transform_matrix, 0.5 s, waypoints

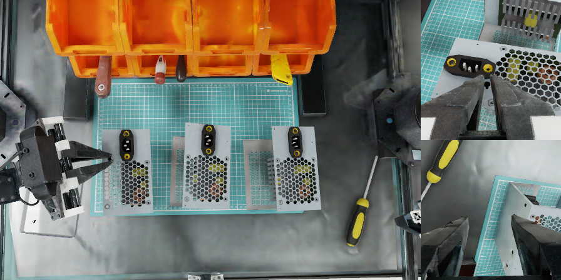R -193 -319 232, -15 34 -93, -25 90 37, 40. L -91 163 188, 23 -76 -62, -97 -25 -5, 5. Camera -161 1 806, 16 -2 -99, -2 -100 2
right matrix: -0.958 -0.247 -0.148 -0.193 -0.284 0.895 0.344 -0.319 0.048 0.371 -0.927 0.232; gripper: 0.040
left matrix: 0.117 -0.967 0.225 -0.091 -0.606 -0.249 -0.756 0.163 0.787 -0.048 -0.615 0.188; gripper: 0.005

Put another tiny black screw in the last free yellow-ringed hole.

right matrix: -0.958 -0.246 -0.148 -0.193 -0.283 0.895 0.344 -0.319 0.048 0.372 -0.927 0.232
left matrix: 0.117 -0.968 0.224 -0.088 -0.603 -0.249 -0.758 0.146 0.789 -0.047 -0.612 0.185; gripper: 0.002
